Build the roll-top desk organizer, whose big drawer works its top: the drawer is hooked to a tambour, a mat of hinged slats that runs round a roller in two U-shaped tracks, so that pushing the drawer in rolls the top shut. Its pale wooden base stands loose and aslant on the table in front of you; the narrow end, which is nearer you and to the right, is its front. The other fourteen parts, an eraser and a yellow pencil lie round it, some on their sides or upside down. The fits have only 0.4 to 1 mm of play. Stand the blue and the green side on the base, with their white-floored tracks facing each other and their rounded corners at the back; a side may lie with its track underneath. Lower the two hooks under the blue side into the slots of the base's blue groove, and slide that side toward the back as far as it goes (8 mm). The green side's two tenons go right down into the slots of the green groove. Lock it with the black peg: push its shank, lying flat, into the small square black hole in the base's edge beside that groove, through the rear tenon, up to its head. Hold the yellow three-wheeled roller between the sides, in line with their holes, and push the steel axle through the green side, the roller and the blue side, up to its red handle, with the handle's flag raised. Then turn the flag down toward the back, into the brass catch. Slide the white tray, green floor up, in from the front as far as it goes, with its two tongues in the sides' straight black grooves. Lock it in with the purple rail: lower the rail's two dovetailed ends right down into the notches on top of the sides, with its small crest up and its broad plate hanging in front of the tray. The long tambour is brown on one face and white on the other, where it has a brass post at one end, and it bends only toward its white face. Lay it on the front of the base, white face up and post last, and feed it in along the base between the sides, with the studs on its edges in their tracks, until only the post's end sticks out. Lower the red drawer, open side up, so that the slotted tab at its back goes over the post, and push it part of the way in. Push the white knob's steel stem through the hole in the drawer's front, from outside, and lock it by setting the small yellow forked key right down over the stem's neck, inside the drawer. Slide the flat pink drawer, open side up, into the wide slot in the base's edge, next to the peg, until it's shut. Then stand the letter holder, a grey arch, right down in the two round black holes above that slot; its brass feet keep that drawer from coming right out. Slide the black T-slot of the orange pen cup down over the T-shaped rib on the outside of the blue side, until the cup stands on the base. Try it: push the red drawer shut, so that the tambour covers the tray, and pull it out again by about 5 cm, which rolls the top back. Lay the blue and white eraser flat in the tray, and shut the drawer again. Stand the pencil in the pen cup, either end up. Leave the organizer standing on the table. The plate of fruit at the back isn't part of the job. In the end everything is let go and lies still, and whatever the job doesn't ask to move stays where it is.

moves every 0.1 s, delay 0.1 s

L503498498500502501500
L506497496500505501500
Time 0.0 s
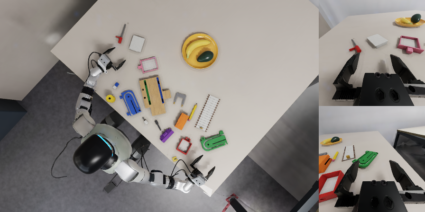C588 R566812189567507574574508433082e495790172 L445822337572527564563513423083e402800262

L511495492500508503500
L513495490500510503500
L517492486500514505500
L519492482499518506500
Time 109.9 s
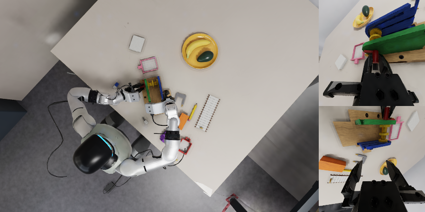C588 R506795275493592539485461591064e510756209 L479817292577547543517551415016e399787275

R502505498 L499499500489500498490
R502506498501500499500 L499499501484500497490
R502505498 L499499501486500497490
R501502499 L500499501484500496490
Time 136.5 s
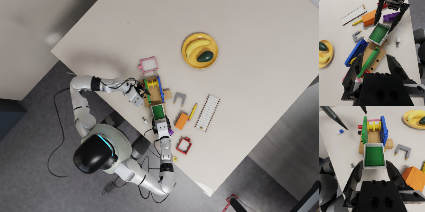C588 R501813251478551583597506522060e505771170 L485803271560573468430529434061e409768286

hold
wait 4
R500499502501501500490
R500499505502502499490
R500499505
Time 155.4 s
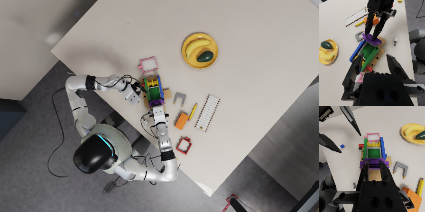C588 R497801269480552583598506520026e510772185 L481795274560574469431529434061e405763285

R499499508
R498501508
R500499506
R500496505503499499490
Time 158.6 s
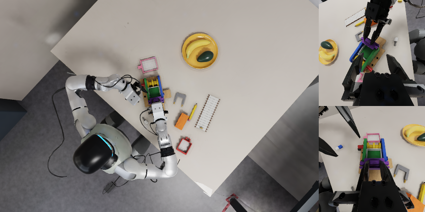C588 R496802272480552583598504521026e510773189 L481795274560574469431529434061e405763285

R501503500
R501504500
R500506500
R501506500
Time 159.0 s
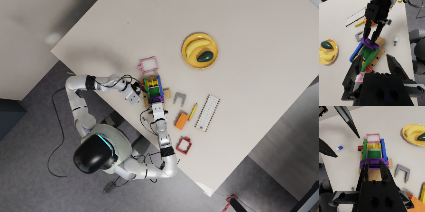C588 R496803273480551583598505521026e510774189 L481795273560574469431529434061e405763285

R501506499
R501507499
R500508499
R500508500
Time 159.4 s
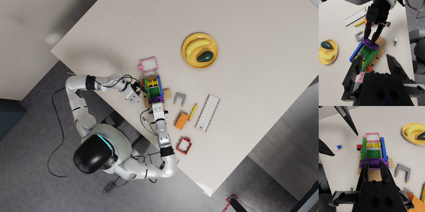C588 R496805273480551584598505520026e510775189 L481795273560574469431529434061e405763285

R500500500
R500500500
hold
hold
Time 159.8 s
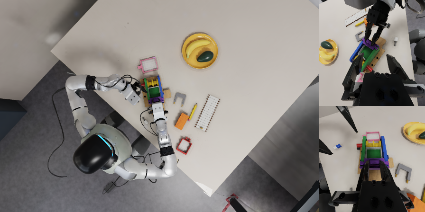C588 R496806273480552583598505520026e510775189 L481795273560574469431529434061e405763285

hold
R499501500
R499502500
R500504500
R500504500
R501504500
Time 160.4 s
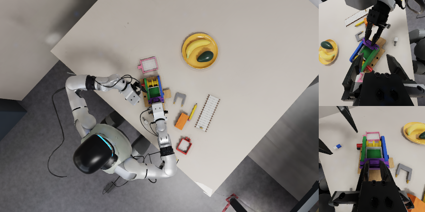C588 R496806273480551583598505520026e510776189 L481795273560574469431529434061e405763285

R501503500
R500502500
hold
hold
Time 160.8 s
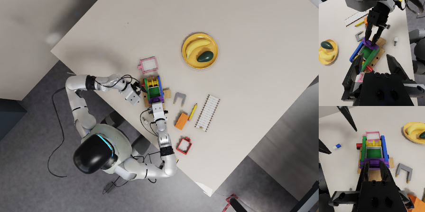C588 R496807273480551583598505520026e509776189 L481795273560574469431529434061e405763285

hold
R500501500500500500514 L500498499500498498500
R500501500500500500509 L499496498499496496500
R501492494500500500507 L497496494498493492500
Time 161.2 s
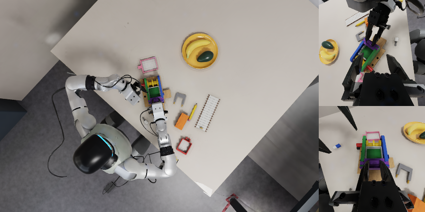C588 R496807273480551584598505521034e510775188 L481794274562573471433531433061e404763285

R503484488 L496497492497491490500
R506478481499502501500 L495502488497489487500
R509477479499503501500 L495506485496487484500
R518482476498507501500 L495510484497488485500
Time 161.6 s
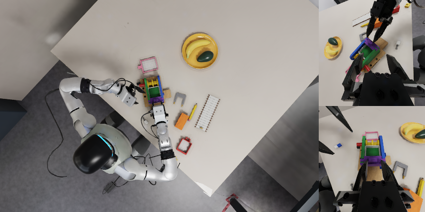C588 R499802268482552583598504519034e510772184 L479796272573565478445535424061e398763282

R524490474497509502500 L496509484497490485500
R525494475496509502500 L497510486498492487500
R528497477497509502500 L495515488499492489500
R529500478497508502500 L495517488499492489500
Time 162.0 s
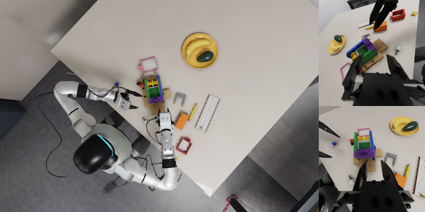C588 R508799258492556582600505507034e509765175 L476800268585550488465539415061e392766278

R534504477497509502500 L494519487498492489500
R525501486498507501500 L495513489499495493500
R525502486498507501505 L496513491499495494500
R528504483497508501505 L495516492499494494500
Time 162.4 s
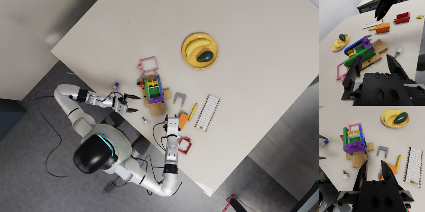C588 R516801252497559581600506499035e507762171 L475804266591542495476541412061e390771276

R538507476496510501500 L494521489497493492500
R526504484498507500500 L494515492499496495500
R527504484498507500500 L495512492499498496500
R530505481497507500500 L496511493499498497500
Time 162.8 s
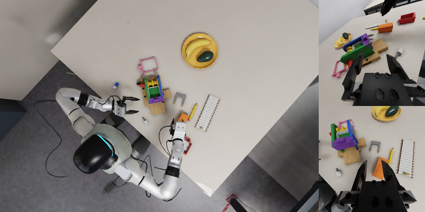C588 R525803246502561579599508491039e506761169 L474809265594533502487542410061e389778273

R540508475496510500500 L496514491497497497500
R528506482497507500500 L496510492498499498500
R528507481497508499507 L496508492498500499500
R531508479496509499507 L496507492
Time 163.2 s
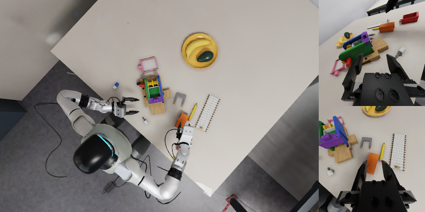C588 R535806240508564576598508482041e506761168 L474812265595530505491543410061e389781271

R539510475495511500500 L496508491497499500500
R528507482496507500500 L496506492
R526510484496507500500 L497504492
R526510486496508500500 L497503492
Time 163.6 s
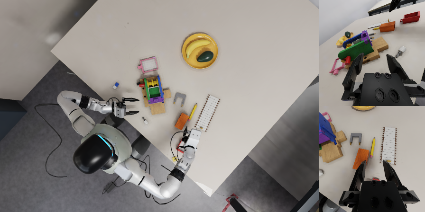C588 R544809234515567573596507474045e507762169 L474813265595529507493542409061e389782270

R528512485496509500500 L497503492
R525509486496508500500 L497503492
R517505489497505499500 L498502494
R513505493498505499500e501507503 L499500495
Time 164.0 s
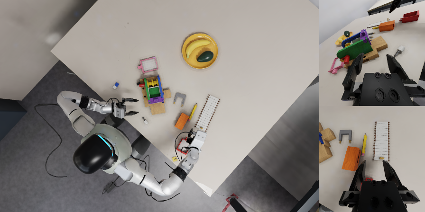C588 R552814231520570569594507466045e508765172 L473814263595530506493541409061e388782270

R512506495498505500500 L500500497
R513505496499505500500
R513504494498505499500
R511503495499504499500
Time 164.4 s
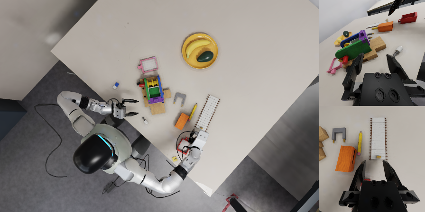C588 R554817230522572566592507462045e508767173 L473814263595530505492540409061e388782270

R509501497499503499500
R508501498
R507503499
R506503498
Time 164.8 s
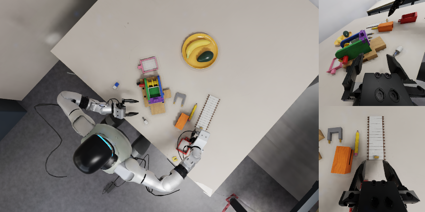C588 R555819230523572566592506461045e508768175 L473814263595530505492540409061e388782270

R506500498
R505497497
R504497498
R503497498
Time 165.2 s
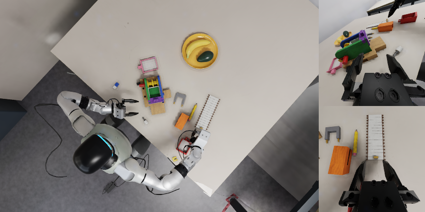C588 R556819230523572566592506460045e508769175 L473814263595530505492540409061e388782270

R503497498
R503497498
R502498499
hold
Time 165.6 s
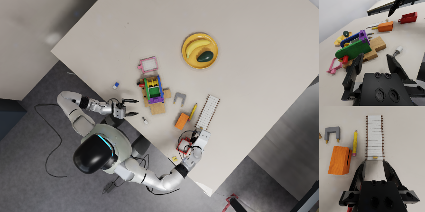C588 R557819230524572565592506460045e509769176 L473814263595530505492540409061e388782270

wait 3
R503506503500500500495
R506513507500500500495
R507519509500500499491
R506521508500500499493
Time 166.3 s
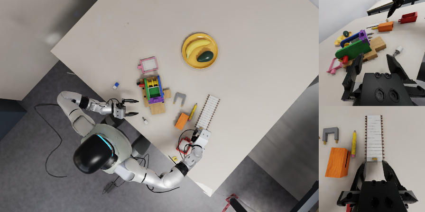C588 R558821232524572566591506460040e509771178 L473814263595530505492540409061e388782270

R504516505
R503511504
R502507502
R500506503
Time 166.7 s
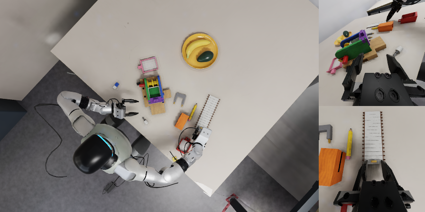C588 R560826233525571566591505459035e509774182 L473814263595530505492540409061e388782270

R499504502499499500466
R498502502499499500466
R498501502500499500480
R498502501500499500486
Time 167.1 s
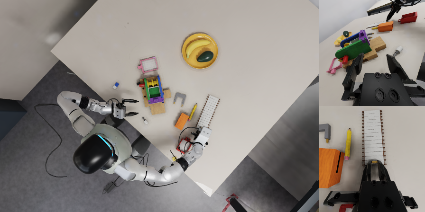C588 R560827233525571565591505459016e509775183 L473814263595530505492540409061e388782270

R498502501500499500486
R498502501500499500486
R498493499
R499484497
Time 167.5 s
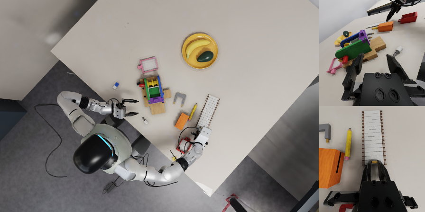C588 R560826233525571565591504460016e509774182 L473814263595530505492540409061e388782270

R496475490500497501490
R495470484501496501490
R487465474502492501490
R478465468502488501490
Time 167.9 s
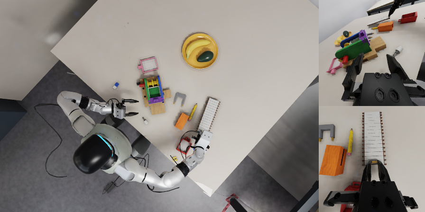C588 R559819227524573564593503462016e509769177 L473814263595530505492540409061e388782270

R471470471503487500490
R467476481504486500490
R467481487505487500490
R466483489505488500490
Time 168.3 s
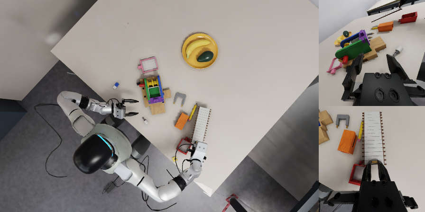C588 R550811215514574566597504475016e504758165 L473814263595530505492540409061e388782270

R464485489505489499490
R463487491504489499490
R461491494504489500490
R460495496504489500490
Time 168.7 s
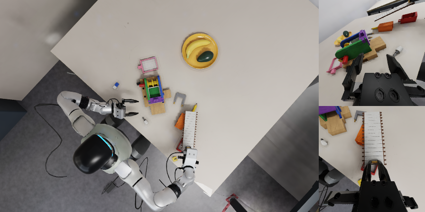C588 R535807210503573569599505491016e498747161 L473814263595530505492540409061e388782270

R459498495503489500490
R459502500502489500490
R459507505501489500490
R459511507500490501490
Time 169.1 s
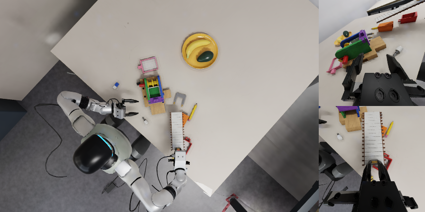C588 R523807210495571571600504503016e496742162 L473814263595530505492540409061e388782270

R464516510500491501490
R471518513499492500490
R478519513499494500490
R484514510498495500490
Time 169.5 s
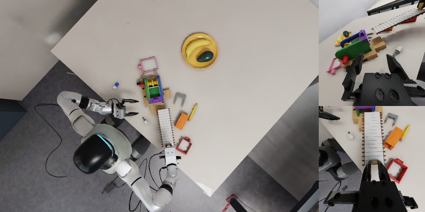C588 R511812215487570570599504515016e497745161 L473814263595530505492540409061e388782270

R489512508499497500490
R492511507
R493511507499499501490
R494509505
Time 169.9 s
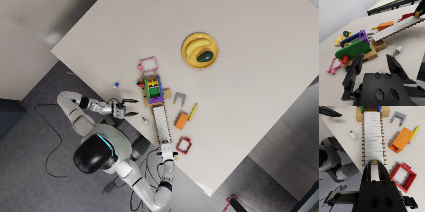C588 R508816218485570569598504517016e498749160 L473814263595530505492540409061e388782270

R495508504499499500490
R496505502
R497505503
R497506503
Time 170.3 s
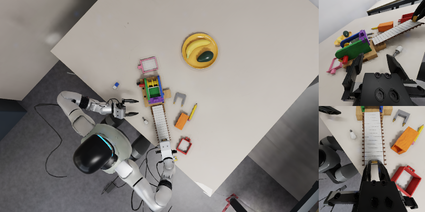C588 R507818220485571569598504518016e499752160 L473814263595530505492540409061e388782270

R496507504
R498506501
R500503499
hold
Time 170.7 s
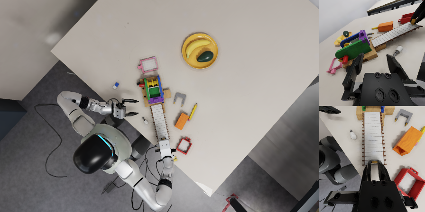C588 R506820221484571569598504519016e499754160 L473814263595530505492540409061e388782270

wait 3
R498501502500501501490
R498500505501503501490
R497501505501503501490
R496500506501503502490
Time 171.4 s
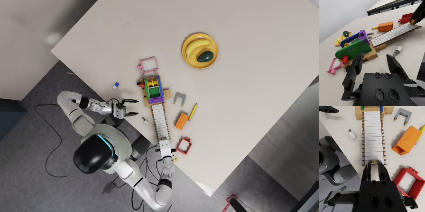C588 R506820221486571569598503517016e499754160 L473814263595530505492540409061e388782270

R497500504
R497499502
R498499502
R498499502
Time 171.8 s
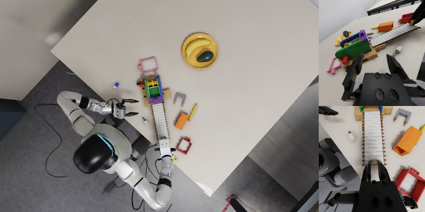C588 R506820222486571569599504515016e499755160 L473814263595530505492540409061e388782270

hold
hold
hold
hold
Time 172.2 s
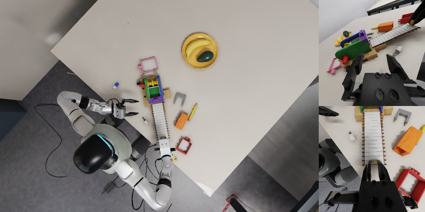C588 R506820222486570570599505515016e499755160 L473814263595530505492540409061e388782270

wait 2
R501500500
R501499501501499500490
R500499502
R500500503
R499500504
R499501504
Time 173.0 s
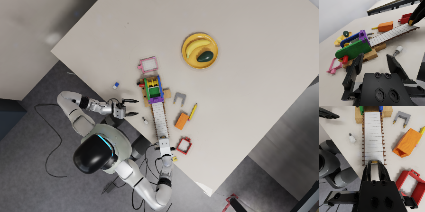C588 R506820224486569570599505515016e499755160 L473814263595530505492540409061e388782270

R499500504
R499500505
R499500505
R499500505
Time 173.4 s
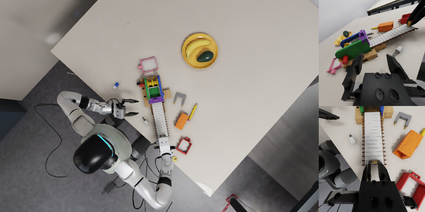C588 R505820225485570570599505516016e500756160 L473814263595530505492540409061e388782270

R499500506
R499500507
R498500508
R498500508
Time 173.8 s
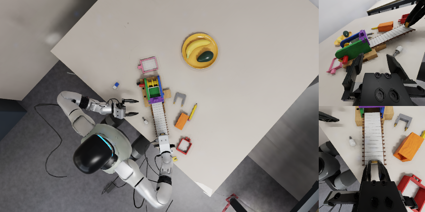C588 R505820228485570570599505516016e500758161 L473814263595530505492540409061e388782270

R498500507
R499499507
R499499507
R499499507
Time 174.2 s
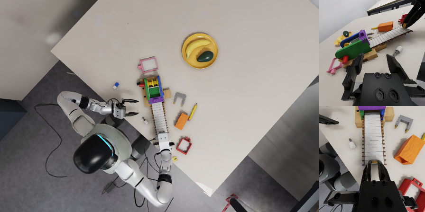C588 R504820230485570570599505516016e501760162 L473814263595530505492540409061e388782270

R498500508
R499499508
R499499507
R499499507
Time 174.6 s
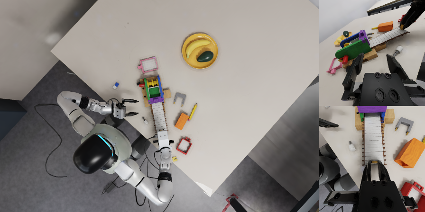C588 R504820233485570570599505516016e502762162 L473814263595530505492540409061e388782270

R498499508
R498499508
R499499508
R499499508
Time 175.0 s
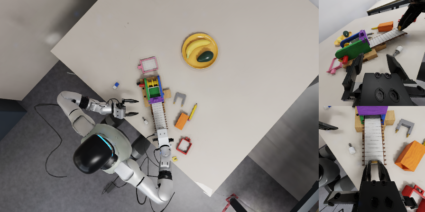C588 R503820235485570570599505516016e503763164 L473814263595530505492540409061e388782270

R499499508
R499499508
R499499508
R499499507
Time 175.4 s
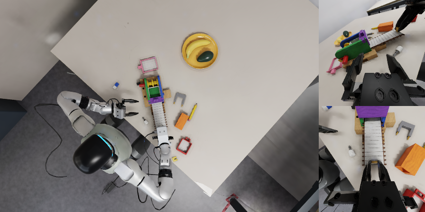C588 R503820237485570570599505516016e503765165 L473814263595530505492540409061e388782270

R499500507
R499500508500500500490
R499500507
R500500506
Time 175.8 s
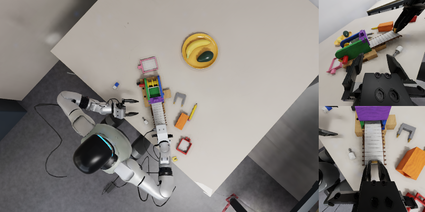C588 R502820240485570570599505516016e504767166 L473814263595530505492540409061e388782270

R500500507
R500500507
R500500508
R500500508
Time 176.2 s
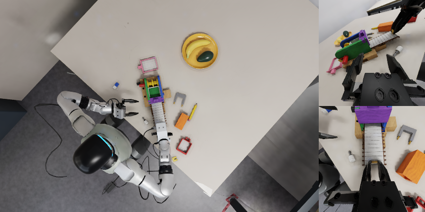C588 R502820242485570570599506516016e505768168 L473814263595530505492540409061e388782270

R500500507
R500500507
R500500508
R500499508
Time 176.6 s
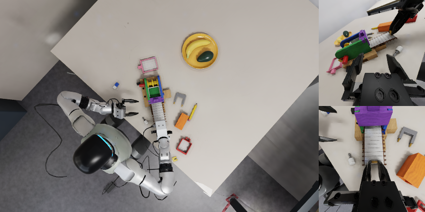C588 R501820245485570570599506516016e506770170 L473814263595530505492540409061e388782270

R500499507
R500499508
R500499508
R500500508
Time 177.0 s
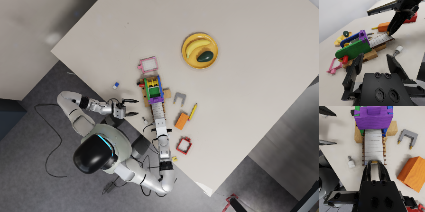C588 R501820247484570570599506516016e506771172 L473814263595530505492540409061e388782270

R500499508
R500499508
R500499508
R500499509
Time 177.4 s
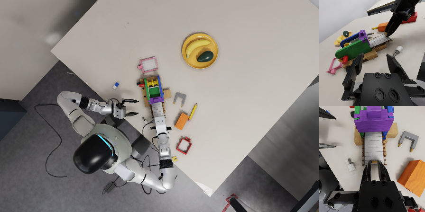C588 R500820250484570569599506516016e507773174 L473814263595530505492540409061e388782270

R500499508
R500499508
R500499509
R500499509
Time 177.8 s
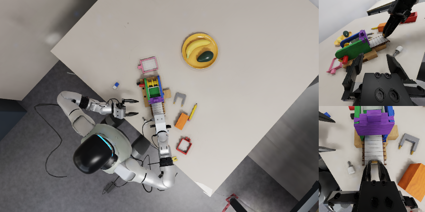C588 R500820252484570569599506516016e507774176 L473814263595530505492540409061e388782270

R500499509
R500498509
R500498508
R500499508
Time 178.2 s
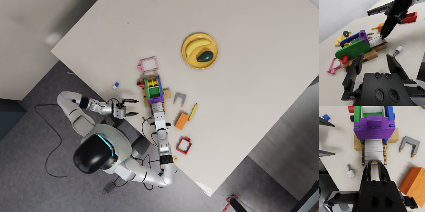C588 R499820255484570569599506516016e508775179 L473814263595530505492540409061e388782270

R500499509
R500498509
R500498509
R500498509
